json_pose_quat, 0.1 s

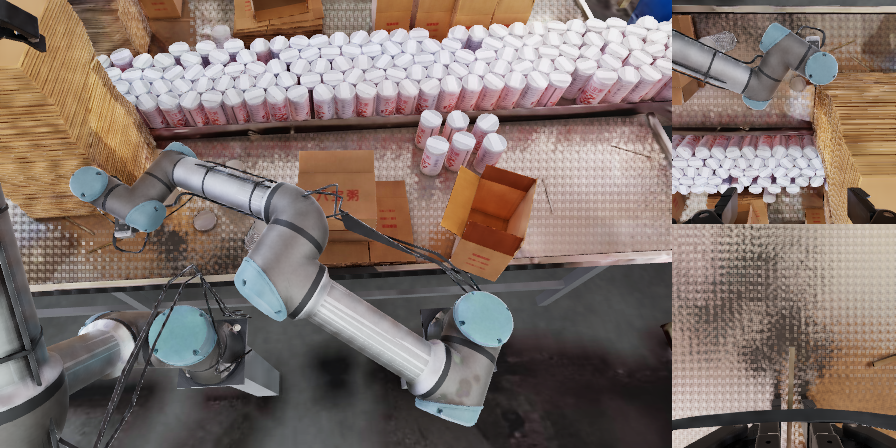R 387 519 19, 24 2 -97, -5 100 1, 20. L 316 432 652, 50 0 -86, 0 100 0, 88. Camera -190 -13 1020, 47 0 -88, -5 -100 -2
{"right": {"position": [0.387, 0.519, 0.019], "rotation": [0.122, -0.024, 0.992, 0.006], "gripper": 0.020}, "left": {"position": [0.316, 0.432, 0.652], "rotation": [0.261, -0.002, 0.965, -0.001], "gripper": 0.088}}

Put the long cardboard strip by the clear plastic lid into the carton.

{"right": {"position": [0.386, 0.518, 0.015], "rotation": [0.121, -0.024, 0.992, 0.004]}}
